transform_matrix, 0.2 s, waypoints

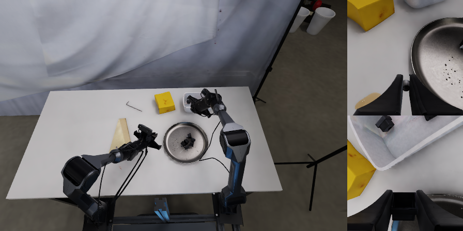R 488 -197 118, 35 28 -89, -56 -70 -44, 26. L 346 36 100, 65 -49 -59, -59 -81 1, 7. Camera -117 -44 1026, 53 -3 -85, -6 -100 0
right matrix: 0.753 -0.556 0.352 0.488 -0.652 -0.703 0.283 -0.197 0.090 -0.442 -0.892 0.118; gripper: 0.026
left matrix: 0.482 -0.592 0.646 0.346 -0.339 -0.806 -0.486 0.036 0.808 0.015 -0.589 0.100; gripper: 0.007

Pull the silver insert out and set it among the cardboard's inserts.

right matrix: 0.740 -0.527 0.417 0.518 -0.632 -0.758 0.163 -0.229 0.230 -0.384 -0.894 0.111; gripper: 0.000
left matrix: 0.614 -0.538 0.577 0.341 -0.379 -0.843 -0.383 0.072 0.692 0.016 -0.722 0.086; gripper: 0.000
